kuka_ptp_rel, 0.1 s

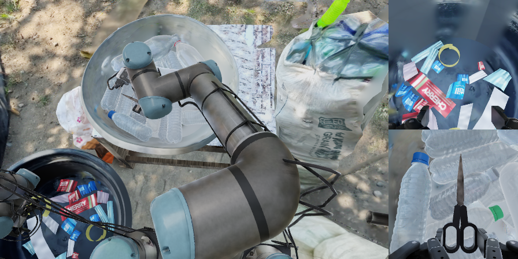R joints 118 -65 95 -123 -86 139, 494 220 628, 3 9 -100, 93 -36 -1, 52. L joints 156 -43 115 -150 -91 -6, 79 694 326, -7 -20 -98, -95 31 0, 87. Camera 71 -15 1498, 37 7 -93, 10 -99 -4

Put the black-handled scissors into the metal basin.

R: GRIP(11.7)
L: GRIP(87.6)
